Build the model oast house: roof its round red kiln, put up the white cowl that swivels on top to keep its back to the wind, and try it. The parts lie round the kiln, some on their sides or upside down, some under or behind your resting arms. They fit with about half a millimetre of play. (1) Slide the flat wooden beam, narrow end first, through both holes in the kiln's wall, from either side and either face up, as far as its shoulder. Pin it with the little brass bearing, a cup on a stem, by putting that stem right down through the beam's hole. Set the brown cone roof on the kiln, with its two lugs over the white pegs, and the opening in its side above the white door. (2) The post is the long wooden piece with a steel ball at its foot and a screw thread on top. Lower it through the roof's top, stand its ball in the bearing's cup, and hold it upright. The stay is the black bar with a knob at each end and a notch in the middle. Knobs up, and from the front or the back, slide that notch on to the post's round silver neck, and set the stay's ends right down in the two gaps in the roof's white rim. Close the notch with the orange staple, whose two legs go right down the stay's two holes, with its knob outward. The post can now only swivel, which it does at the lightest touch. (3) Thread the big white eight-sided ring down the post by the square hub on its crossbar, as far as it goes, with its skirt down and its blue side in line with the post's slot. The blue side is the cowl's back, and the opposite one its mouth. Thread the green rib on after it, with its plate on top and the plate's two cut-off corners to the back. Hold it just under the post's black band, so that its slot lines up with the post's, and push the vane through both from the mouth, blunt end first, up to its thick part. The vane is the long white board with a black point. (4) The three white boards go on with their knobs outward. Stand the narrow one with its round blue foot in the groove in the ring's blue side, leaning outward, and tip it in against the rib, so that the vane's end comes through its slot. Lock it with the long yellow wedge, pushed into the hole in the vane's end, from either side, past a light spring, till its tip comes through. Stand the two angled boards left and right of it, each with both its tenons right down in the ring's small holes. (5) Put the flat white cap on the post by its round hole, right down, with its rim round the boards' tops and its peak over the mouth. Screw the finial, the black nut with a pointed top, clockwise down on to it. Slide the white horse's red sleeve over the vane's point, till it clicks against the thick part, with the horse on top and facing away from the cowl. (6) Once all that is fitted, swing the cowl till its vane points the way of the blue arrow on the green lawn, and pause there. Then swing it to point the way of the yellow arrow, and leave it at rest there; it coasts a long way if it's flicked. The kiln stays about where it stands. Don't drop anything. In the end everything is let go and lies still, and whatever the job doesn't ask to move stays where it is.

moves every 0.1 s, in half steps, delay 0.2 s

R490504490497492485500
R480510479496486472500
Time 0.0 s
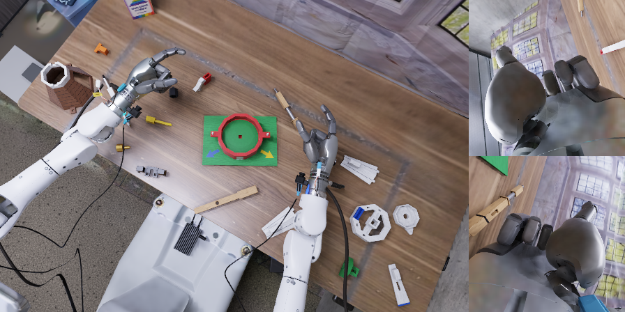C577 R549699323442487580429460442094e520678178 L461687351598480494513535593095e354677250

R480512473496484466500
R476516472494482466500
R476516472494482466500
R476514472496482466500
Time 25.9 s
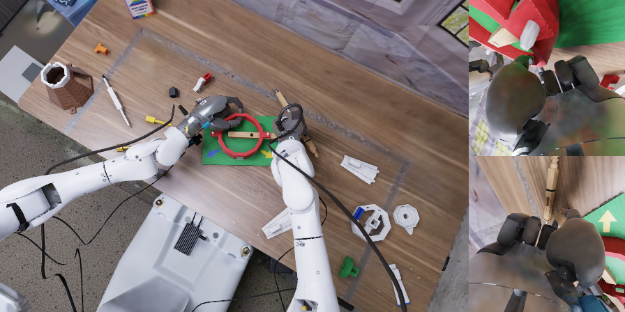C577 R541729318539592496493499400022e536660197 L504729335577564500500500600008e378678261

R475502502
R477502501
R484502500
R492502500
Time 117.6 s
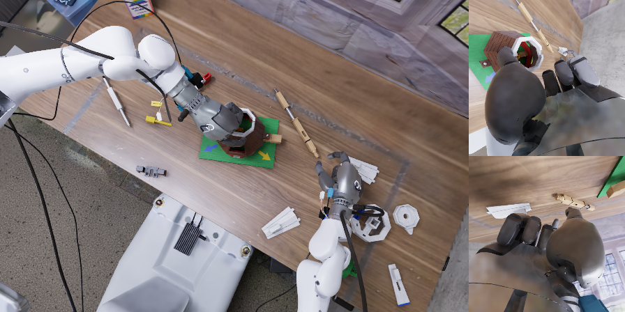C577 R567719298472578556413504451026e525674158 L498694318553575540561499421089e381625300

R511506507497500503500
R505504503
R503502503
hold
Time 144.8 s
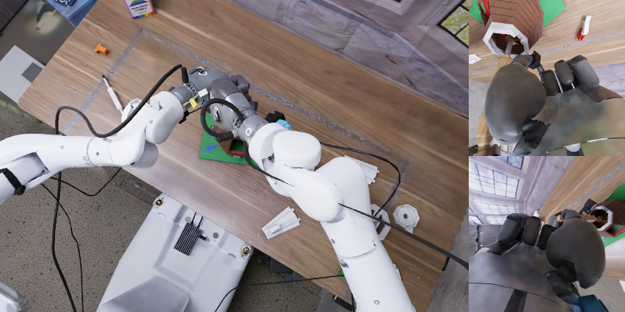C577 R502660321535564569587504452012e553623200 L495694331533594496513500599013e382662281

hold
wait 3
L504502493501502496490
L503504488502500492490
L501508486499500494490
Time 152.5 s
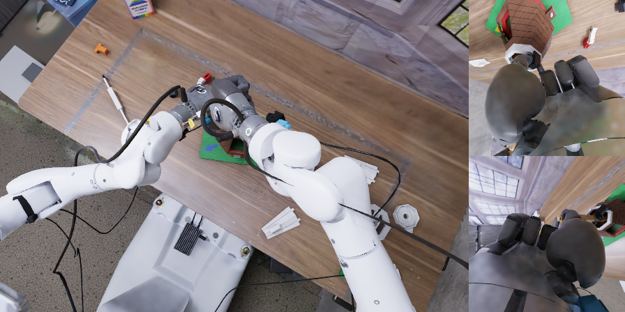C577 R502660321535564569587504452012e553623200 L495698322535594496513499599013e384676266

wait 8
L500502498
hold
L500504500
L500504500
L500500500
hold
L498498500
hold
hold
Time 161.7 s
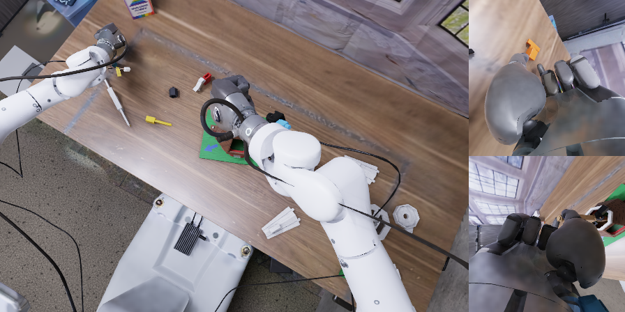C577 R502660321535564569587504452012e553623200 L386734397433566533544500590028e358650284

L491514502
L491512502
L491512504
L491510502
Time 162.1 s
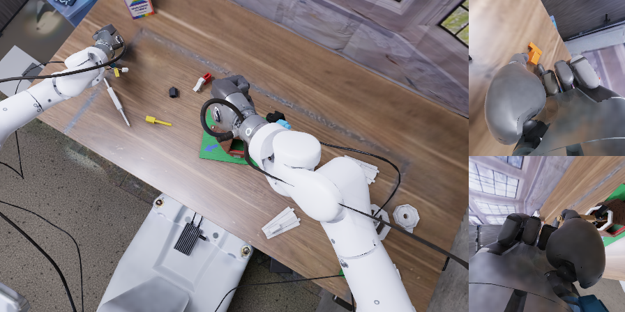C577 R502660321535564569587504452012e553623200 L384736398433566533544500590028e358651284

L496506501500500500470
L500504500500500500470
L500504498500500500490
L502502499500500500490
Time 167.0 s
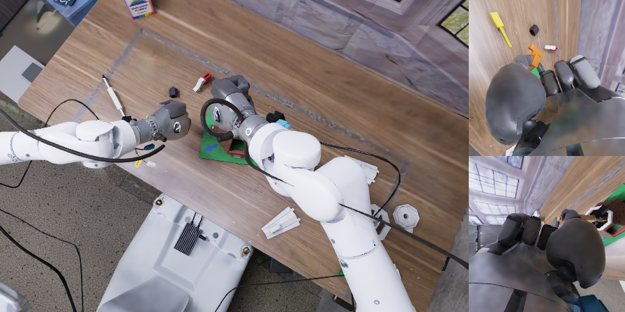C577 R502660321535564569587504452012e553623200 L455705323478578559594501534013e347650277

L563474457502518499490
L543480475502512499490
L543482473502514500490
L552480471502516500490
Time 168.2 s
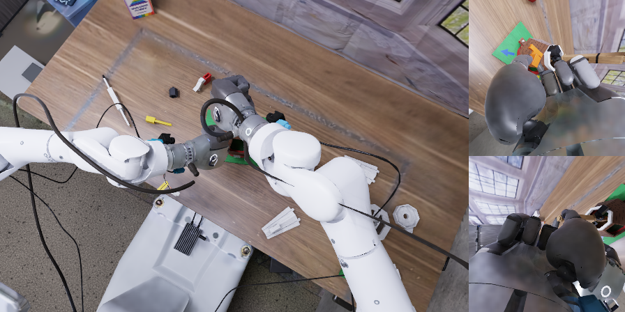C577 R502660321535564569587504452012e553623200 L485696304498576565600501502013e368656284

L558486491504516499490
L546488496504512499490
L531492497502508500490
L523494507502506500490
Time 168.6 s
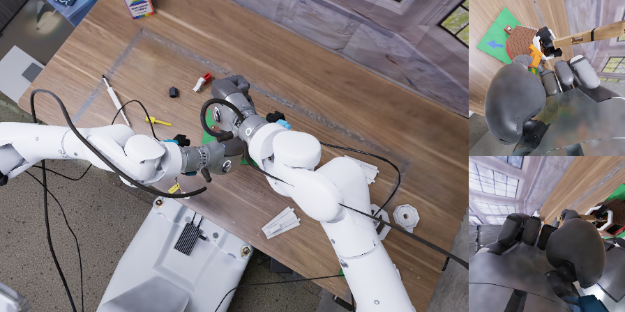C577 R502660321535564569587504452012e553623200 L494695302504575566600501492013e375655286

L520494513
L517496516502502500490
L515496514
L513496513502504500490
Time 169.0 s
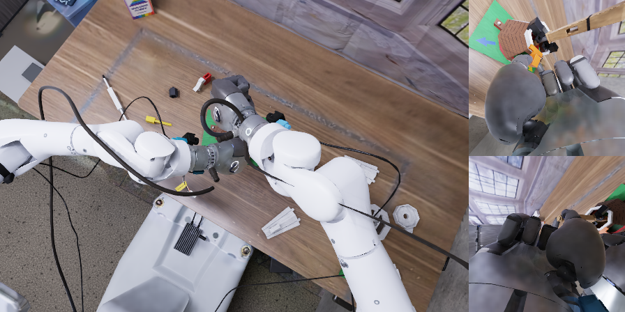C577 R502660321535564569587504452012e553623200 L498694303506574566599501489013e379654288

L511496513
L511494515
L509496512
L504496507
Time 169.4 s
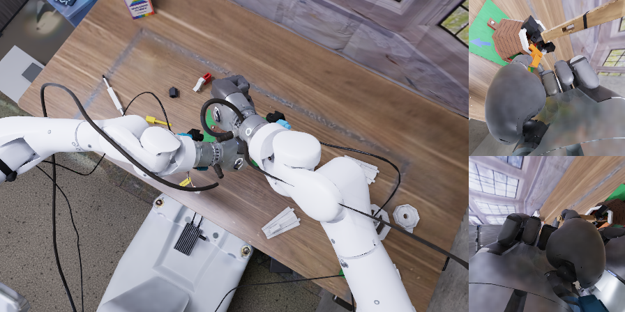C577 R502660321535564569587504452012e553623200 L501694305507574567599502488013e381653288

L501496504
L500496502
L500496502
L500496502
L500496502
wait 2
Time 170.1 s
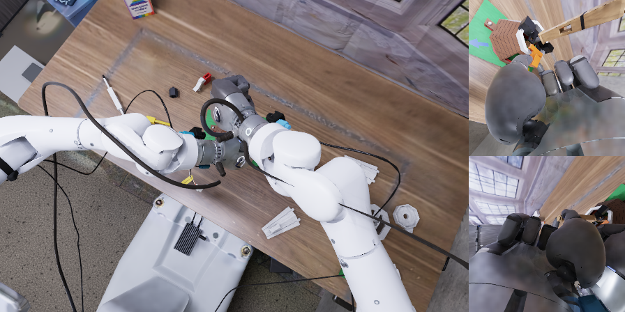C577 R502660321535564569587504452012e553623200 L501694305507574567599502487013e381653289

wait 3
L502500509502500499490
L503500515505500497490
L500502516
L499504514502500499490
L501504515
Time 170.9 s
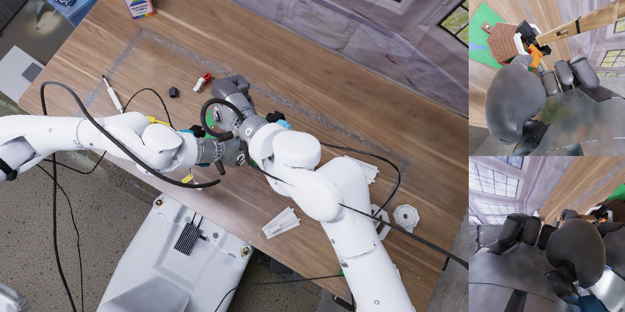C577 R502660321535564569587504452012e553623200 L501693308508572569599501487013e381653289

L501504515502498499490
L501502513
L501502504
hold
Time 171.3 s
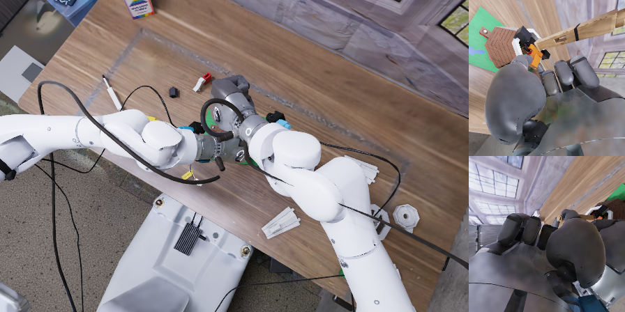C577 R502659321535564569587504452012e553623200 L502694311508571570599500488013e380652289

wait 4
L500504500
L498504500500502500490
L498506500
L498508501
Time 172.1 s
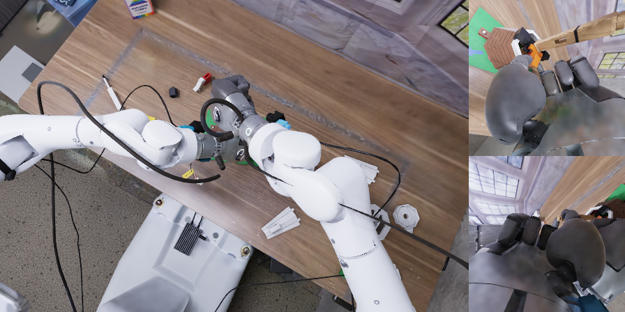C577 R502659321535564569587504452012e553623200 L502694311509571570599500488013e380652289

L498512500
L498516500
L498512500
L498508500
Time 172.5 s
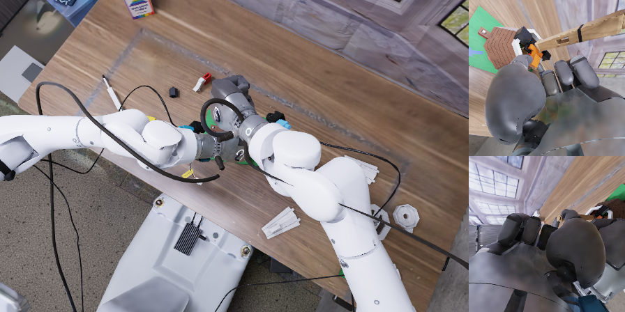C577 R502659321535564569587504452012e553623200 L502695311509571570599500487013e380653289

L498506500
L498506500
L498506500
L500506500
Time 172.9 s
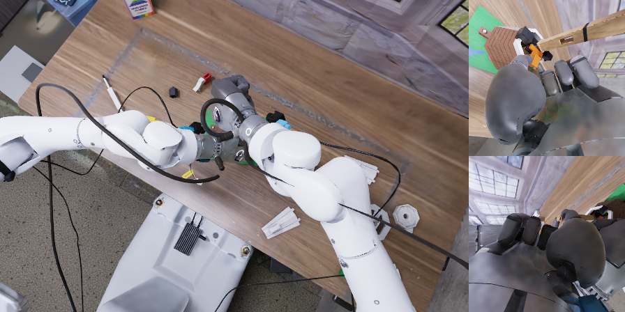C577 R502660321535564569587504452012e553623200 L501696311509571570599500487013e380653288

L500506500
L498506500
L499506498
L499504498
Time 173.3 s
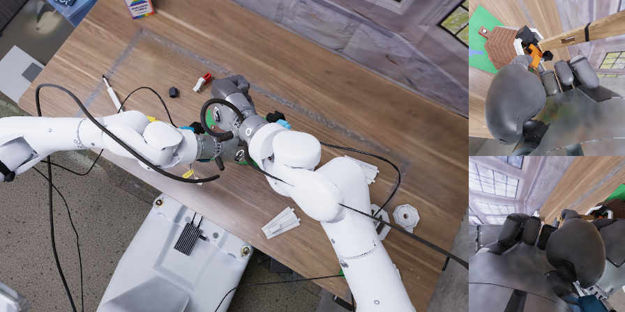C577 R502660321535564569587504452012e553623200 L502697311509571570599500487013e379653288

L500500500
hold
hold
hold
L500500500500500500518
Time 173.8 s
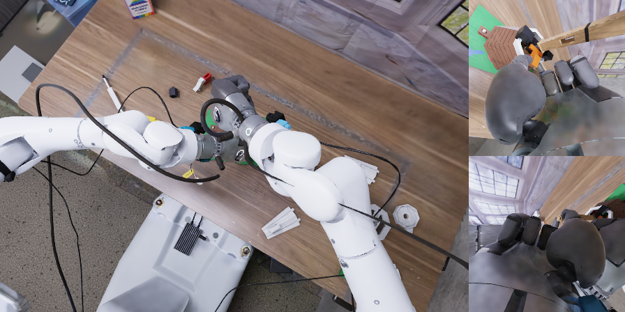C577 R502660321535564569587504452012e553623200 L502697311509571570599500487013e380653288

L500500500500500500518
L500500500500500500512
hold
hold
hold
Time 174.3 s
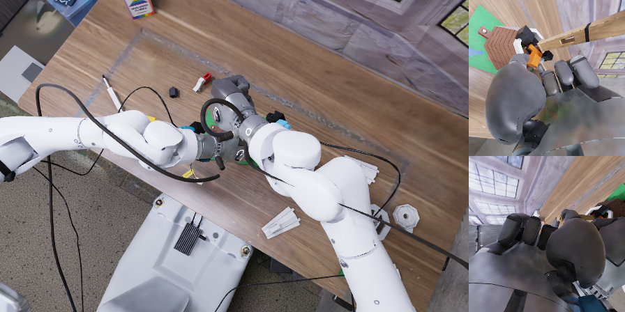C577 R502660321535564569587504452012e553623200 L502697311509571570599500488025e380653288

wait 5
L498490489
L498482481
L500484484
L501484488
L499484487
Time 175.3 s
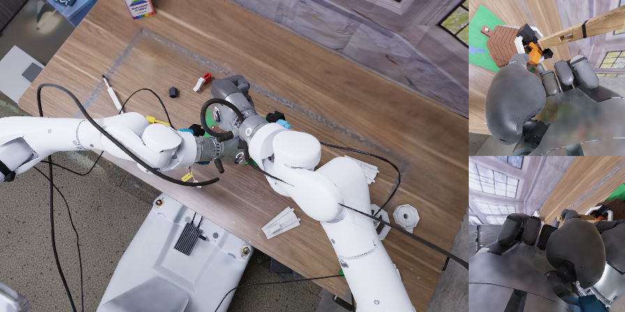C577 R502660321535564569587504452012e553623200 L501695309509571570599500487025e380653288

L501482486
L503484488
L502484490
L500484492
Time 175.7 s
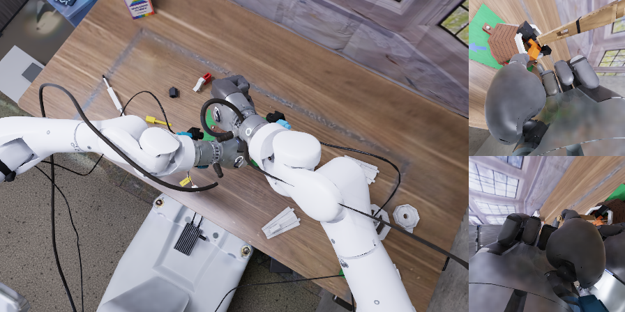C577 R502660321535564569587504452012e553623200 L501693306509571570599500487025e380653288

L502484492
L501486494
L503490497
L502494500
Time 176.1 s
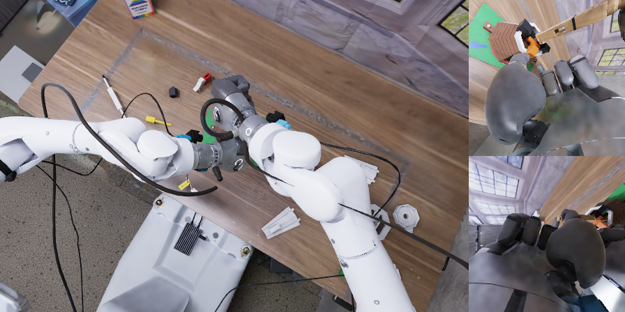C577 R502660321535564569587504452012e553623200 L501691304509571570599500487025e380653288

R500500500500500500518 L501496502
R500500500500500500518 L501496502
R500500500500500500512 L501496502
L501496502
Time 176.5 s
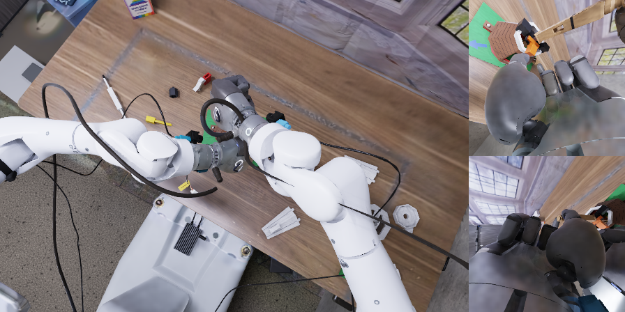C577 R502660321535564569587504452023e553623200 L501690304509571570599500487025e380653288

hold
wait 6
R493486484
R484472470
R490452457503498507500
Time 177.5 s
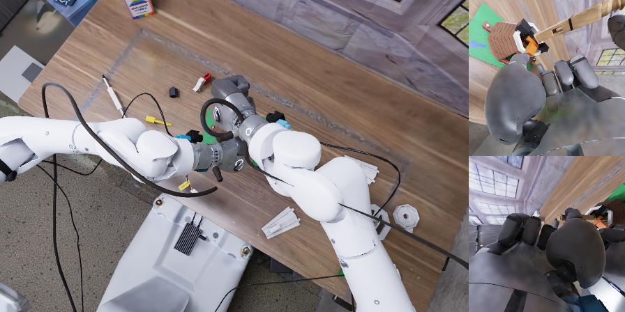C577 R501659320535564568587504451024e554622198 L501690304509571570599500487025e380653288

R498442448505498515500
R524452458506498526500
R538472468506494534500
R552492471506498536500
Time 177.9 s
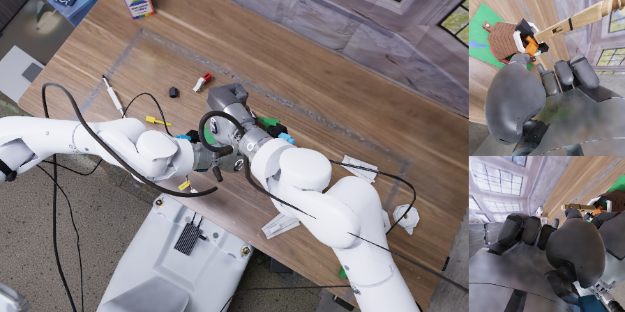C577 R500649311525566571588515454024e556620189 L501690304509571570599500487025e380653288

R554500471506500538500
R550508470506500538500
R551512473506500538500
R551516473506502538500e493526451
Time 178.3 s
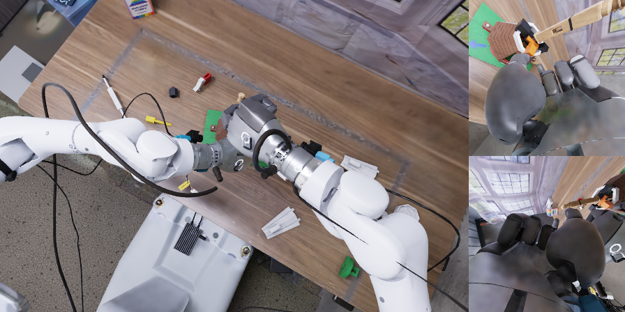C577 R508647305504566575581541459024e557622175 L501690304509571570599500487025e380653288

R551518473506502538500e491530459
R550520470506504538500
R549522472503504540500
R548526472503504540500
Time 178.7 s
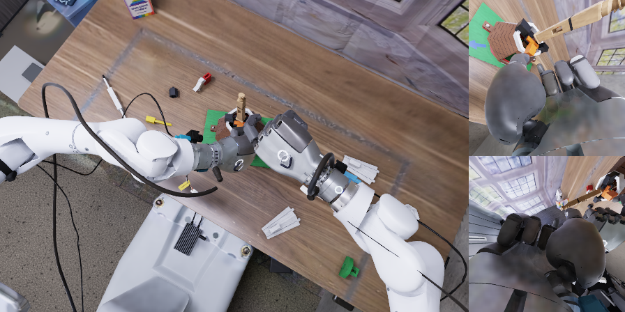C577 R516648300486561578567564462024e556626167 L501690304509571570599500487025e380653288

R548530472504506538500
R546534470504508538500e487542478
R544534471503508540500e484550480
R544530471503508540505
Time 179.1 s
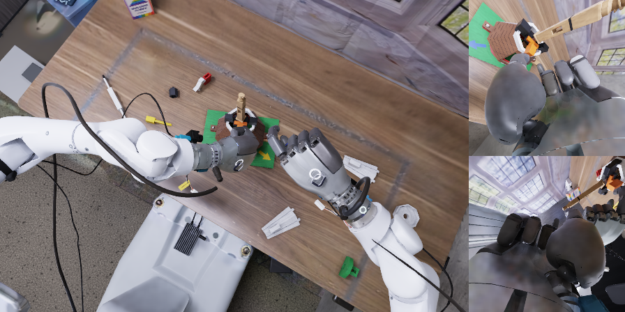C577 R525651294473551581546581464024e554630162 L501690304509571570599500487025e380653288

R544532471503510540505
R543534473504512538500e472566481
R540540470502512537500e453600481
R544534469503514540500
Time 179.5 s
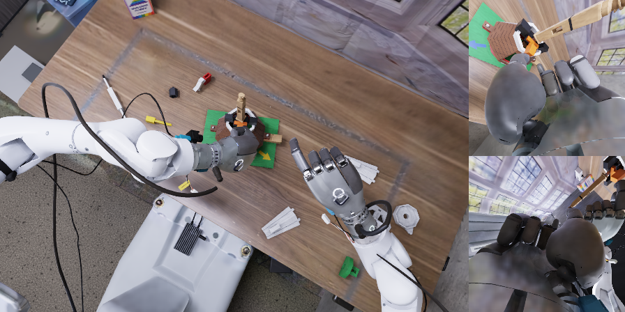C577 R532655289465540585520592465028e550641159 L501690304509571570599500487025e380653288

R550528470505516540500
R544532469503516540500e446576483
R544534469503516540500
R546534470504518538505
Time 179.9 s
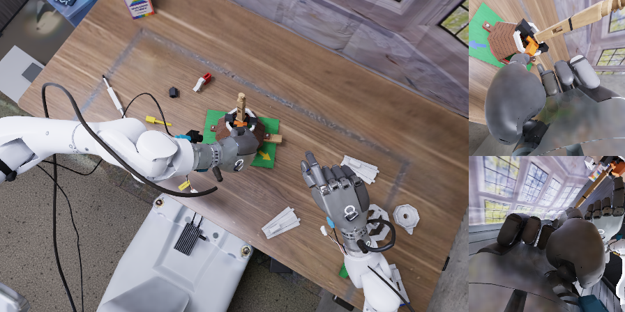C577 R540661283463528589491594467028e541656155 L501690304509571570599500487025e380653288

R542536471502518535505
R538538470500518537500
R540540470500520537500e436552475
R538544470498522534500e425556477
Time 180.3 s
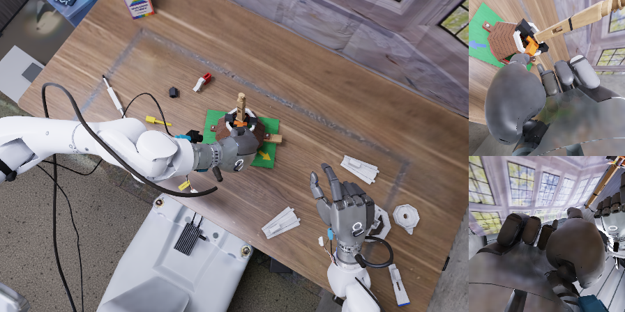C577 R548667277468516593463589472032e532666151 L501690304509571570599500487025e380653288

R543538467500524535500
R543534467499524533500
R536538469497522532500
R532540468497522532500e421536478
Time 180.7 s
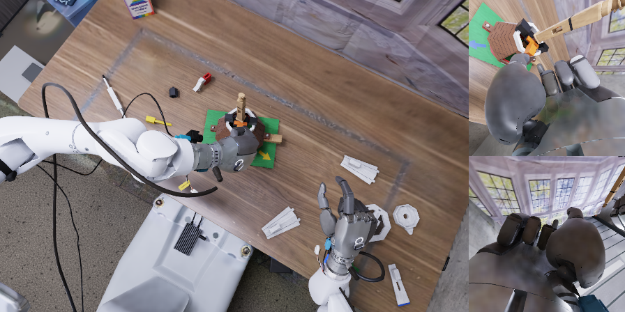C577 R557674272480511597439576479032e519674147 L501690304509571570599500487025e380653288

R531540470497524532500e414536482
R541536466497528532505
R541534466495526530505
R534536469495526530500
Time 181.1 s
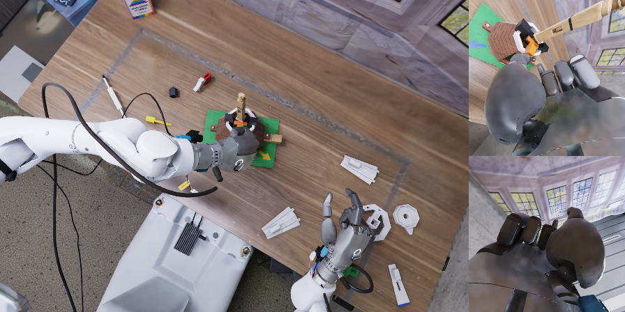C577 R564682266495511599420560489034e506679142 L501690304509571570599500487025e380653288

R531536470493526529500
R531536470491526529500
R534534469491526529500
R533534471492528527500
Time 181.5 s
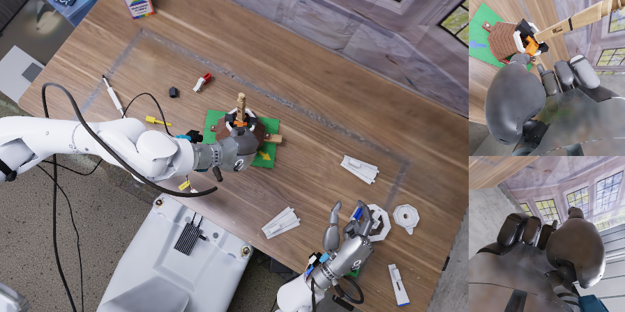C577 R572690261510516598409541503036e495681138 L501690304509571570599500487025e380653288

R533534471490528526500
R535534473490528526500
R535532471488528524500
R535532473488528524505
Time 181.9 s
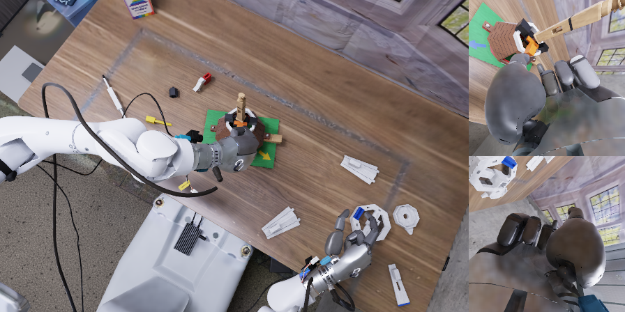C577 R579698255525527593405524519036e485682138 L501690304509571570599500487025e380653288

R535532473488528524505
R536530476486528524500
R536526478484528523500
R533522481487526520500
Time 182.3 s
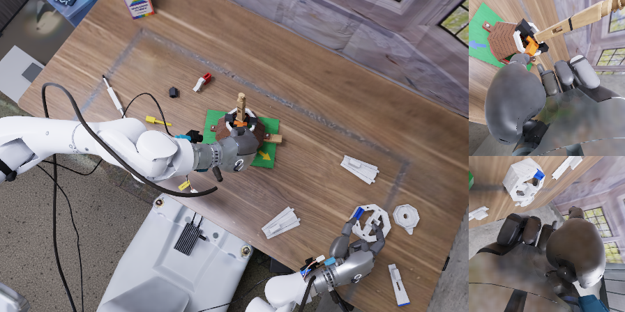C577 R587707249537543583407511536040e479684143 L501690304509571570599500487025e380653288

R527518488490520516500
R522518493491516514500
R518512494493514511500
R513508497494510509500
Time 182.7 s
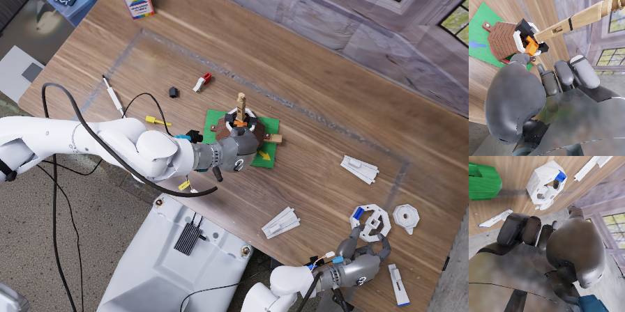C577 R593713244543556571413504550040e478686150 L501690304509571570599500487025e380653288

R511508498494508507500
R509506498497506505500
R508508500497506505500
R507512496495506505500
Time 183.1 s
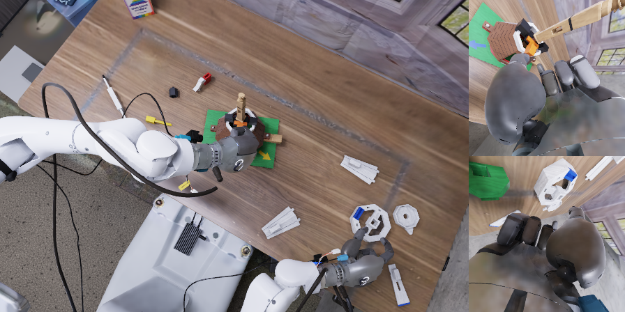C577 R595715243545560566417501555040e480688156 L501690304509571570599500487025e380653288

R509510498497506505500
R504508499497504503500
R502504500
hold
